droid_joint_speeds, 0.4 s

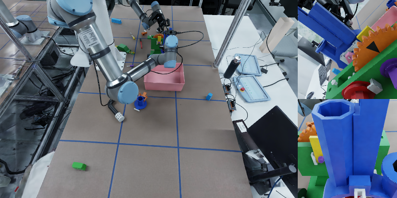R joints 48 -57 86 -29 138 2, 512 -93 239, 0 71 -70, 100 -2 -3, 46. L joints -39 -110 -85 -188 -103 31, 505 146 234, 37 -86 -34, -65 1 -76, 45. Camera 420 -1132 1012, -3 57 -82, 100 5 0

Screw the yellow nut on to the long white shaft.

[-0.01, -0.05, 0.04, -0.03, -0.01, 0.00, 0.48, 0.00, 0.00, 0.00, 0.00, 0.00, 0.00, 0.48]
